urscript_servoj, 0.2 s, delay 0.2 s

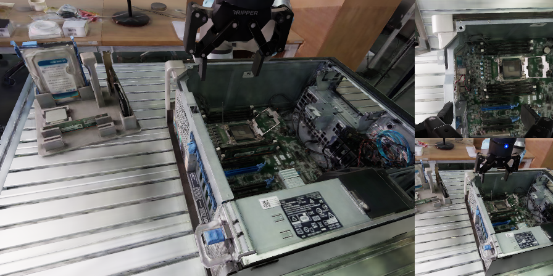R joints 53 -101 114 -100 -90 -32, 384 -124 226, -6 5 -100, 7 100 5, 87. Camera 685 -276 415, -64 28 -72, 28 95 13
servoj([0.9272, -1.7553, 1.9921, -1.7373, -1.5783, -0.5603])
rq_move(1)

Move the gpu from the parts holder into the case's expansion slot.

servoj([0.7024, -1.7973, 2.0410, -1.7728, -1.6037, -0.8779])
